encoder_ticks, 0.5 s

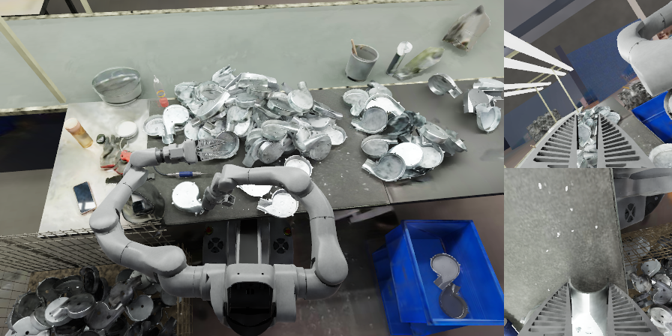R joints 7 1 -110 -82 -84 50 1, 401 228 26, 4 36 -93, -99 13 0, 58. L joints 16 72 90 -83 -75 -51 -62, 526 115 388, 15 -99 7, -84 -17 -51, 29. Camera -107 13 1402, 47 -1 -88, 2 -100 2
2127,2065,801,1111,1089,2613,2063,58,2226,2863,3074,1105,1200,1468,1345,29

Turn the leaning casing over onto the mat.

2137,2056,806,1097,1101,2619,2073,82,2201,2873,3076,1073,1164,1564,1338,80
